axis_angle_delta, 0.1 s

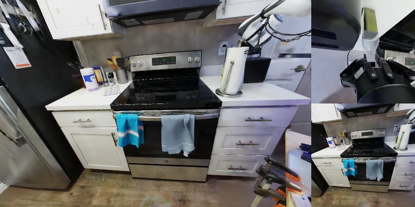R 571 -620 220, 67 -39 -63, 50 86 0, 37. Camera 302 570 343, 64 -62 -45, -72 -69 -8

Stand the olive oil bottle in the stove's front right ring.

position: 0.1 0.3 0.9; rotation: 0.74 0.67 -0.05 0.5; gripper: 0.0
